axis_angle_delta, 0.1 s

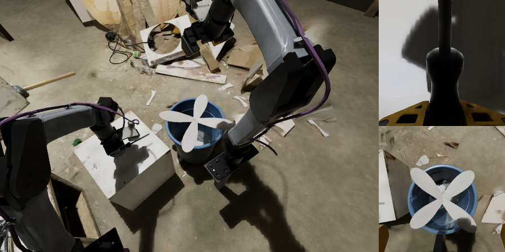R 280 -328 367, 46 0 -89, -2 -100 -1, 93. L 291 62 55, -1 0 -100, -100 1 1, 21. Camera -124 1 697, 45 -31 -84, -57 -82 -1

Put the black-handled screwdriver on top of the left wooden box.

right position: 0.0 0.0 0.0
left position: -0.1 0.0 -0.1; rotation: 0.99 -0.13 0.01 0.4; gripper: 0.0
